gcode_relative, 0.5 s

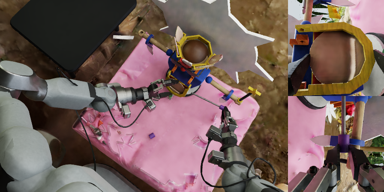R 536 -81 173, 73 49 -48, 49 12 87, 16. L 507 123 111, 80 -57 -20, -27 -3 -96, 88. Camera 158 -1 1275, 20 16 -97, 64 -77 0

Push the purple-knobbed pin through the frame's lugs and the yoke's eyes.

T1 G91 G1 X3.4 Y-3.5 Z-0.3 A-0.1 B-0.1 C-1.9 S0.0
T2 G91 G1 X-3.6 Y-3.6 Z-1.6 A-0.4 B0.5 C-0.3 S46.9
